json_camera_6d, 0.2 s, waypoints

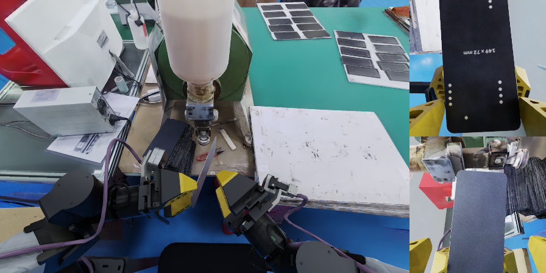R 35 101 359, -62 -64 45, 4 55 84, 94. L -27 110 348, 99 -12 11, 3 -56 -83, 71. Camera 561, -1 -54 -84
{"right": {"position": [0.035, 0.101, 0.359], "rotation": [0.782, -0.538, 0.314, 0.039, 0.545, 0.837], "gripper": 0.094}, "left": {"position": [-0.027, 0.110, 0.348], "rotation": [-0.164, -0.821, 0.546, 0.028, -0.557, -0.830], "gripper": 0.071}}

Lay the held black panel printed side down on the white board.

{"right": {"position": [0.034, 0.099, 0.357], "rotation": [0.779, -0.537, 0.323, 0.029, 0.546, 0.837], "gripper": 0.094}, "left": {"position": [-0.027, 0.110, 0.349], "rotation": [-0.163, -0.827, 0.538, 0.027, -0.549, -0.835], "gripper": 0.064}}
